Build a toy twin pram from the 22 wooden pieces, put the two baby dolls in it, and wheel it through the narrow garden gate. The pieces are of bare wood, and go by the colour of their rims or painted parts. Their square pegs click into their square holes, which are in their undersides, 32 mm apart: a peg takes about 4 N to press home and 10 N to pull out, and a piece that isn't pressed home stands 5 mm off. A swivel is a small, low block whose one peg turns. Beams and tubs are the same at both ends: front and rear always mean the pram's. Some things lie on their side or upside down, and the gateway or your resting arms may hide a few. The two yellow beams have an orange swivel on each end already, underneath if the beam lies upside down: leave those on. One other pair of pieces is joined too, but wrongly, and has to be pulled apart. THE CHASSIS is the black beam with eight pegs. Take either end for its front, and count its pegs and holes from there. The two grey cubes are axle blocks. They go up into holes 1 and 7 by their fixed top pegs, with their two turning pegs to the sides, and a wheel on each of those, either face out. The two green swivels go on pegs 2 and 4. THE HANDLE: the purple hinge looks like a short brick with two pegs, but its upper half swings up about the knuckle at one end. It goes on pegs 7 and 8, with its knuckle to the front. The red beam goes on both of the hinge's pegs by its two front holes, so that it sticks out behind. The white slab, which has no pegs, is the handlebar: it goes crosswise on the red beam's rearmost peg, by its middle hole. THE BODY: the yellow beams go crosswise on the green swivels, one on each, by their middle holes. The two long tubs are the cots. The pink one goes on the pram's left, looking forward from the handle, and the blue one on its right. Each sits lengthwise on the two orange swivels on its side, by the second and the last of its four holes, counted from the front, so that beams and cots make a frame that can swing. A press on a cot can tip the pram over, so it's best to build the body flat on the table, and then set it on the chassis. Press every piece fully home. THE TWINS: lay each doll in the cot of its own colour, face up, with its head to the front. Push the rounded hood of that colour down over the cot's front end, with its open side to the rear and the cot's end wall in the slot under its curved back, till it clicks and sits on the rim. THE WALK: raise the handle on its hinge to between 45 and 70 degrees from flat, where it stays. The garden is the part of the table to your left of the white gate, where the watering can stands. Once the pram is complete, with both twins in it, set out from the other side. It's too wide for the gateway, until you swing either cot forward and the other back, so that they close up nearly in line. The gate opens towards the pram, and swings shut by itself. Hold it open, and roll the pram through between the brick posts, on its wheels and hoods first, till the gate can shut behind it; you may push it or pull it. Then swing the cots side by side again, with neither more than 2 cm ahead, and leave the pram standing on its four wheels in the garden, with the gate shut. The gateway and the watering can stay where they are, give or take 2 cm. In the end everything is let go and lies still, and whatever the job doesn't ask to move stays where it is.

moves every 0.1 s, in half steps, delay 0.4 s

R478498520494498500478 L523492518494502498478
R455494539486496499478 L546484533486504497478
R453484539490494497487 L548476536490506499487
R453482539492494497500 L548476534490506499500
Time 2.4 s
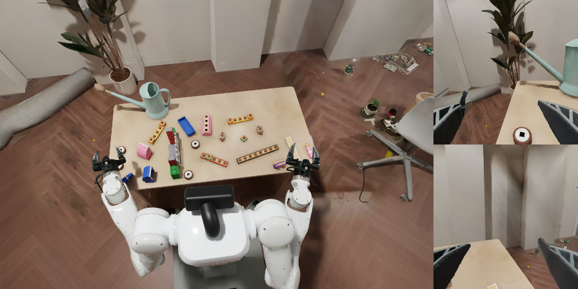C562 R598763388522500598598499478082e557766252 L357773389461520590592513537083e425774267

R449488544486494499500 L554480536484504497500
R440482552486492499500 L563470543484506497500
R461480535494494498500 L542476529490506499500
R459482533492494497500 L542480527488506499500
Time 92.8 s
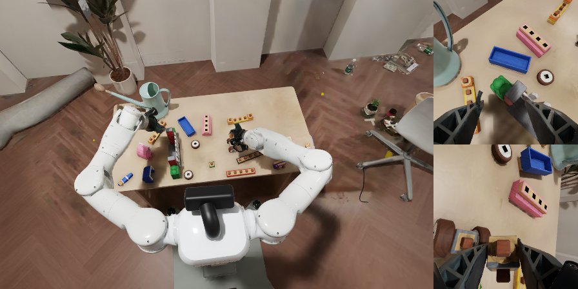C562 R514800425454575548473437572031e590717341 L420776425533586538579497439051e384714323

R471504482485512513490 L450528524502484502500e509500513
R465502481483514515490 L438538528500480502500e515502517
R465502481485514515490 L452552521500486502500
R465502479485514515490 L473566510500492500500
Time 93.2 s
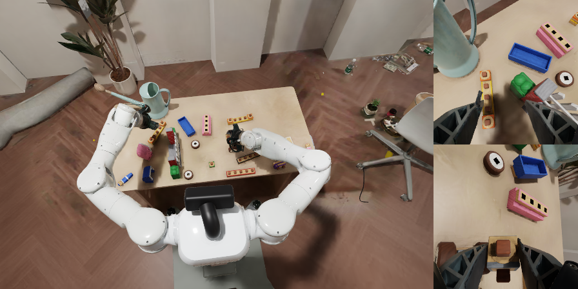C562 R509800423451574546485441580031e589718342 L409778431527587542585499448051e386715326

R465504479483514515490 L484578503500494500500
R463502479483514515490e494526500 L488576501
R465502481483514515490e494528498 L494576500
R466504477483512515490 L496574498
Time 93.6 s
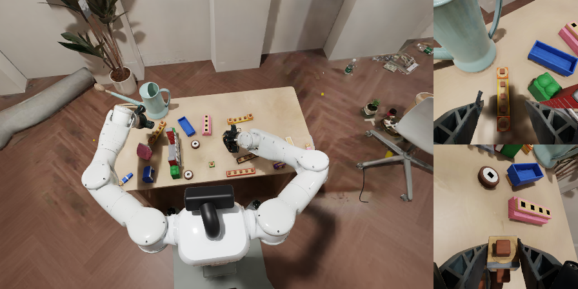C562 R503800420448574543501450587031e588721342 L401788435522586545590500456051e389717328

R460506477479516517490 L496570498
R454504475477520518490 L496566498
R448504474474520520490 L496540498
R448506476472520520490 L496516496
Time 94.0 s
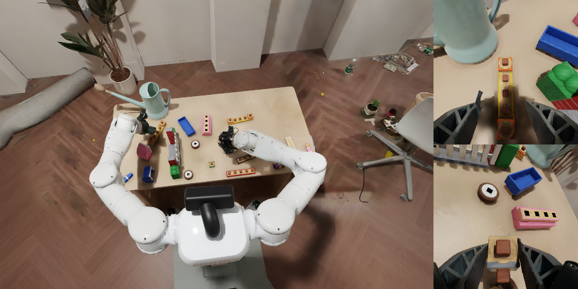C562 R497800417445573540513460591031e586724342 L400801436522586546590500457051e392723330

R453512487475520518490 L496500500
R462516497479518515490
R470516500483512511490
R476514502489506507490
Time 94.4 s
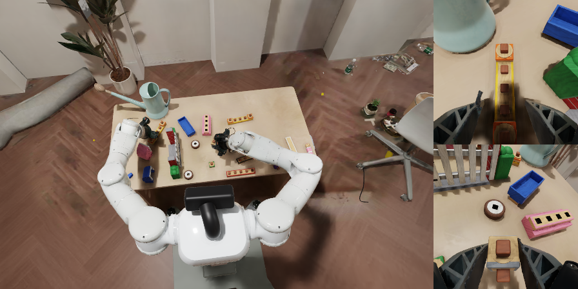C562 R487800413440572535533482593031e583729343 L400811436522586546591500458051e396727332

R484512505494504504490
R486512503
R488510503498502502490e486516499
R488510503496502502490e486516499
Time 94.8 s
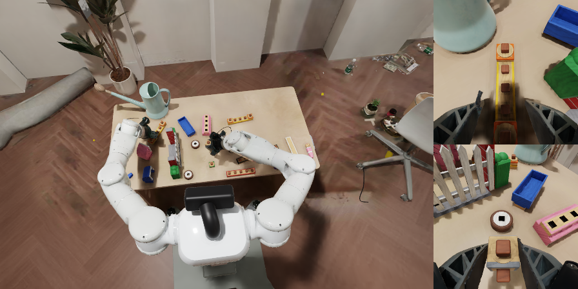C562 R480803413437571533543496590031e579734344 L400811436522586546591500458051e396727332

R488512503
R488510503498502502490
R494506500
R498504498
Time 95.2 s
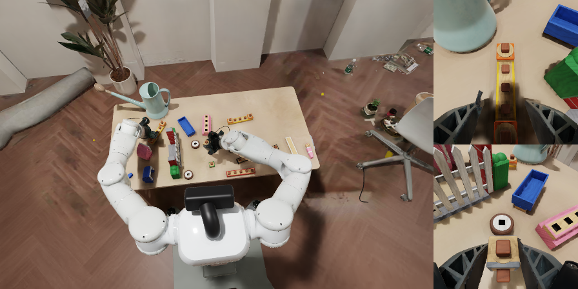C562 R478804414437570532544498590031e576736345 L400811436521586546591500458051e396727332

hold
hold
R494504502
R490504503
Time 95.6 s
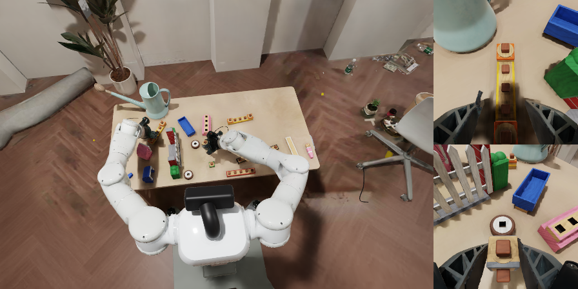C562 R476805415437570532545500589031e574737345 L400811436521586546591500458051e396727332

R490504503
R490504503
R488506505
R490504503
R490504503
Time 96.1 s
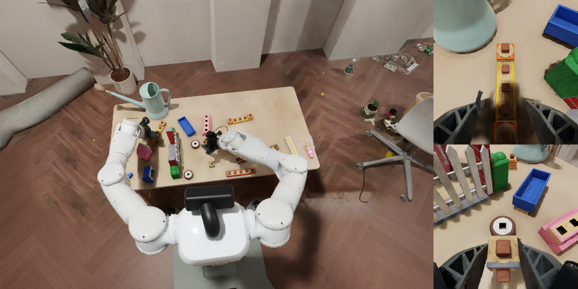C562 R475806415437570532545500589031e573738346 L400811436521586546591500458051e396727332

R488506505
R488504503
R490504503
R490504505
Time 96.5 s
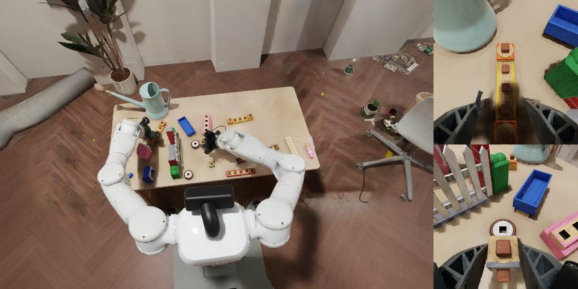C562 R473806416437570532545500589031e571738347 L400811436521586546591500458051e396727332

R490504503
R488504503
R488506505498498500490
R490504503
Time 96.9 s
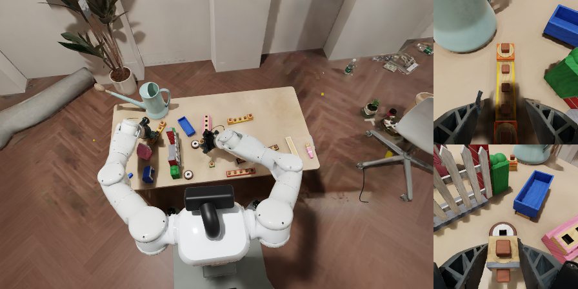C562 R471807417437570532546500589031e568739348 L400811436521586546591500458051e396727332

R490504505
R488504505
R490504503
R490504503
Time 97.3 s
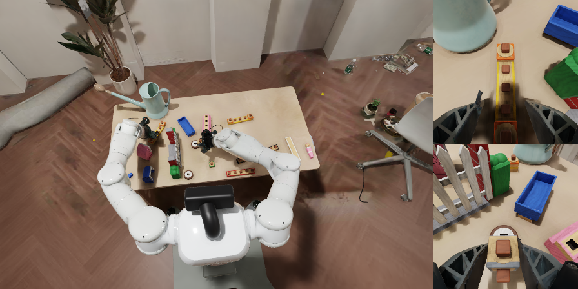C562 R469808418436570532545501589031e566739348 L400811436521586546591500458051e396727332

R488506505
R490504503
R490504503
R488504505
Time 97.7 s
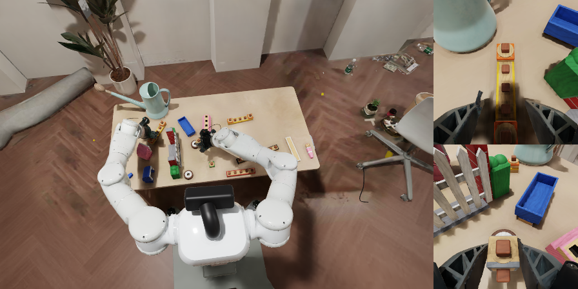C562 R467808419436570531545501589031e563739349 L400811436521586546591500458051e396727332

R488504503
R488504503
R490504505
R490504503
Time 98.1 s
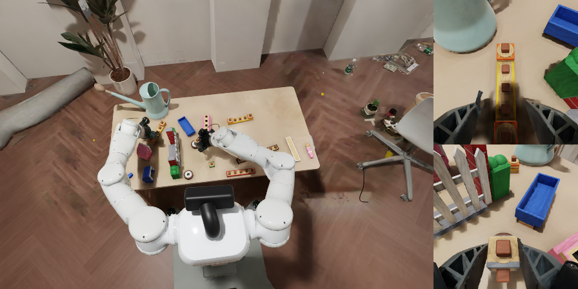C562 R464809420436570531545501589031e561739350 L400811436521586546591500458051e396727332

R490504503
R488506505
R490504503
R494502502
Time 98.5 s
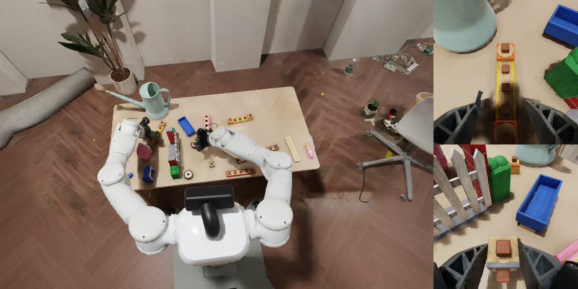C562 R462810421436570531545501589031e558740351 L400811436521586546591500458051e396727332

R500504500
R500504500
R500506498
R500506498
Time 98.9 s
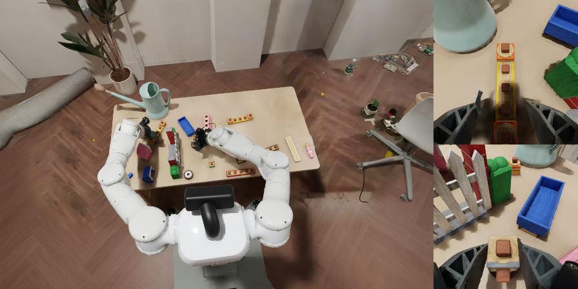C562 R460810422436570531545501589031e556740351 L400811436521586546591500458051e396727332

R500508498
R500506498
R500506496
R500506496
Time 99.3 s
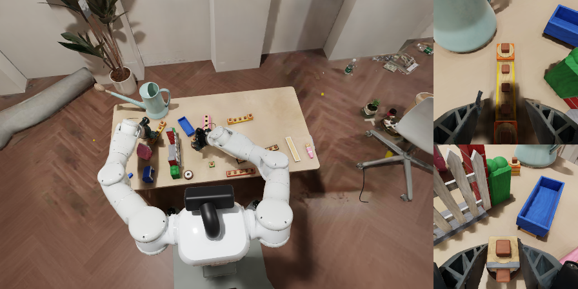C562 R460811422436570532545501589031e556740351 L400811436521586546591500458051e396727332

R500506498
R500506498
R500506498
R500508498
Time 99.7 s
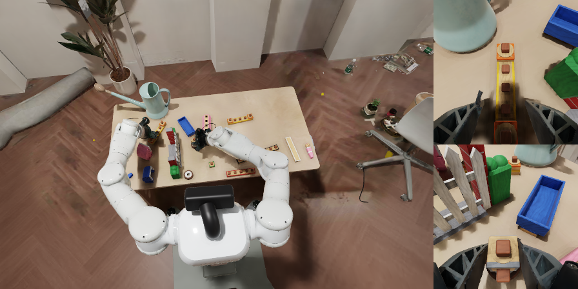C562 R460811422436570532545501589031e555740351 L400811436521586546591500458051e396727332

R500508498
R500508496
R500508496
R500506498
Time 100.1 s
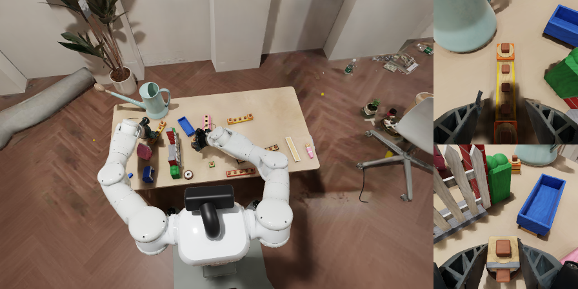C562 R460812422436570532545501589031e555741351 L400811436521586546591500458051e396727332

R500504498
R500504498
R500504498
R500504498
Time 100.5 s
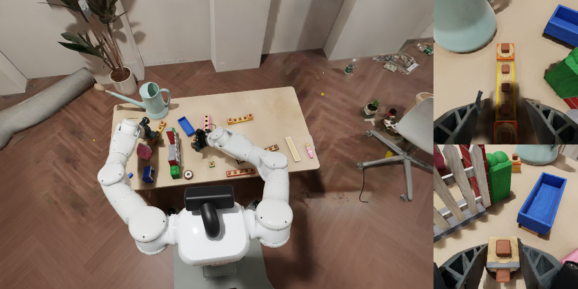C562 R460813422436570532545501589031e555741351 L400811436521586546591500458051e396727332

hold
hold
R502502498
R502504498
R502506498
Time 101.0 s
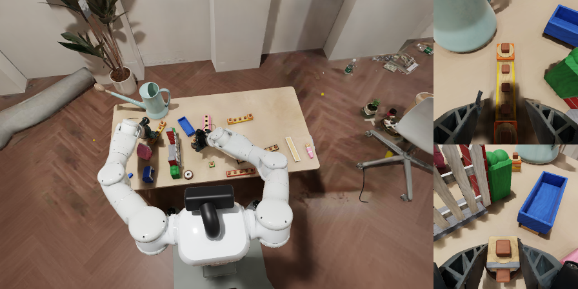C562 R460813422436570531545501589031e555741351 L400811436521586546591500458051e396727332

R502508496
R502510496
R504512496
R504512498
R504514496
R504514496
R504512494
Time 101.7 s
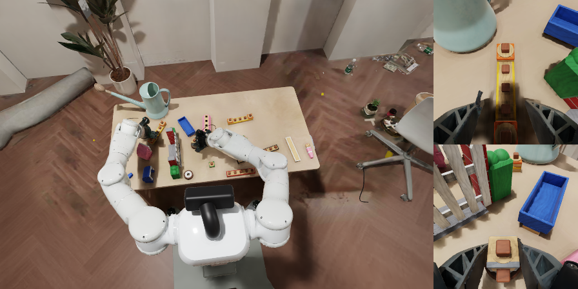C562 R460814422436570532545500589031e555741351 L400811436521586546591500458051e396727332

R506514494
R507516492
R507518490
R500500500500500500490
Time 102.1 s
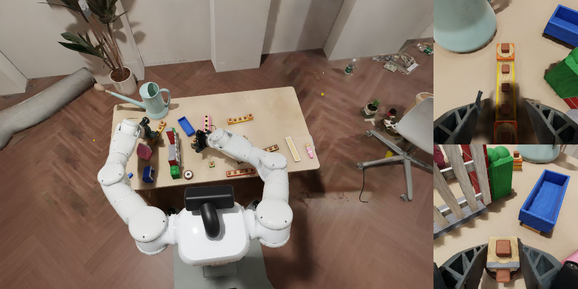C562 R460815422436570532545500590031e554742351 L400811436521586546591500458051e396727332

hold
hold
hold
hold
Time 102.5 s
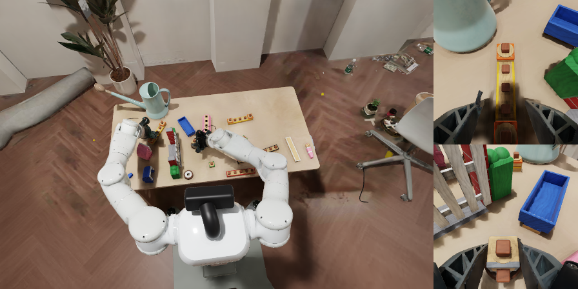C562 R460815422435569532544500590031e555742350 L400811436521586546591500458051e396727332

R502502500500500500516
R502502500500500500516
R502502500500500500514
hold
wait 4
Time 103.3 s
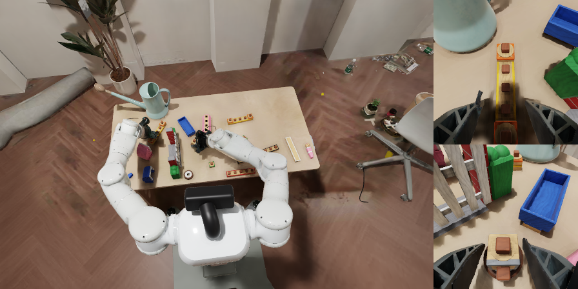C562 R460815422435569532544500590046e555741351 L400811436521586546591500458051e396727332

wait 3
R500466500
R500432500
R493416481
R491424461
R489462437
R489494431500498500500
R490516423
